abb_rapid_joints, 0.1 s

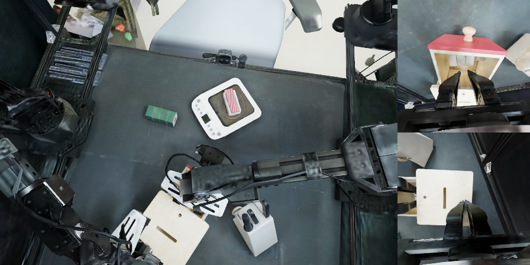R joints -45 8 18 18 38 -34, 292 -105 121, 17 46 -87, 93 -36 -1, 0. L joints 16 33 -16 7 67 119, 167 -32 75, 14 -8 -99, 29 96 -4, 15. Camera 178 -6 745, -29 -4 -96, -16 99 0
T_ROB_R: MoveAbsJ [-44.9,7.8,18.0,18.4,37.8,-34.0], vmax, fine, tool0;
T_ROB_R: g_MoveTo 0.0;
T_ROB_L: MoveAbsJ [15.7,32.8,-15.9,7.1,66.8,118.8], vmax, fine, tool0;
T_ROB_L: g_MoveTo 15.0;

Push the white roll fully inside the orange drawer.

T_ROB_R: MoveAbsJ [-45.1,8.7,18.1,17.8,38.8,-33.8], vmax, fine, tool0;
T_ROB_L: MoveAbsJ [15.3,33.2,-15.6,8.2,64.9,117.3], vmax, fine, tool0;
T_ROB_L: g_MoveTo 15.6;
